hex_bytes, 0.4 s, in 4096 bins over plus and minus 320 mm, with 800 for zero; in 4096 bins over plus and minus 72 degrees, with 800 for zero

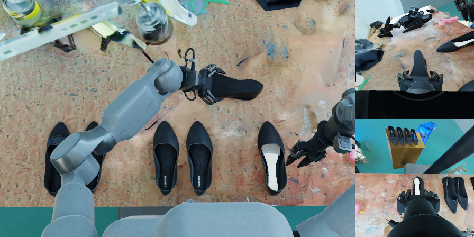R 365 1268 116, -31 87 -38, -95 -29 12, 43. L 158 1331 392, 70 70 12, -6 22 -97, 89. Camera 1388, 0 98 20, 100 0 0

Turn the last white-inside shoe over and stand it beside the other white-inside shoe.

8008008008008008008217FB7FC8E18008008000C6
